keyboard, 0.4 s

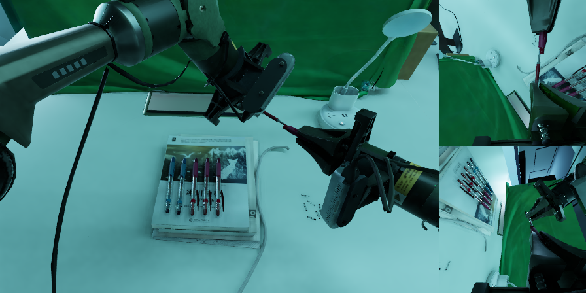R 150 299 305, -68 15 72, -2 -98 19, 10. L 76 300 379, 52 81 27, -58 57 -58, 8. Camera 518, 3 73 68, 100 -4 0

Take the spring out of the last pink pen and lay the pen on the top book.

R> a1 w1 x10 L> f1 x8
